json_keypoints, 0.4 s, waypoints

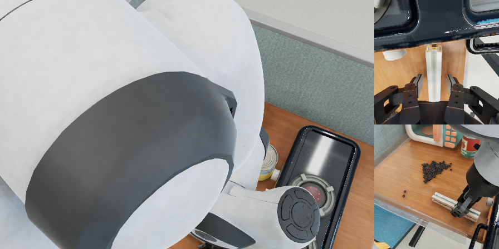R 254 -87 27, 3 35 -94, -100 9 0, 40. Camera 10 -169 851, 46 26 -85, 49 -87 0
{"arm": {"points": [250.6, -128.3, 139.4, 284.1, -89.4, 26.9, 224.6, -84.1, 26.9]}}

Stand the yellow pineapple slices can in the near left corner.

{"arm": {"points": [250.8, -128.3, 147.9, 284.2, -90.1, 35.1, 224.8, -84.8, 35.1]}}
